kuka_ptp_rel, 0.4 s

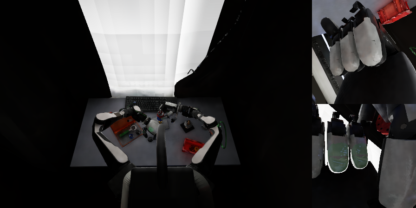R joints -45 -88 113 -44 64 46, 414 -5 128, -65 73 21, -74 -67 0, 21, tips 38 93 75, 40 49 82, 18 74 8, 34 71 -5, 48 69 -18. L joints 34 -80 84 102 -70 -10, 276 68 41, -63 22 -75, -33 -94 0, 41, tips 28 -102 90, 32 -39 97, 16 -73 20, 28 -76 2, 48 -71 -4. Camera -169 15 1170, 55 1 -83, 2 -100 0

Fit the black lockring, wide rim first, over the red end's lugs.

R: GRIP(9.6)
L: PTP_REL {A1 0.52, A2 -0.51, A3 0.60, A4 -0.23, A5 0.01, A6 0.55}
L: GRIP(46.5)
